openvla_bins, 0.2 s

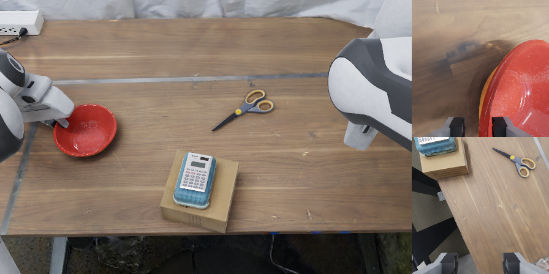R 271 -38 677, 0 53 85, 39 -78 48, 41. L -386 -34 999, 46 59 66, 83 -5 -55, 24. Camera 876, 0 -53 -85

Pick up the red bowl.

128 128 128 128 128 128 136 128 128 128 128 128 128 80
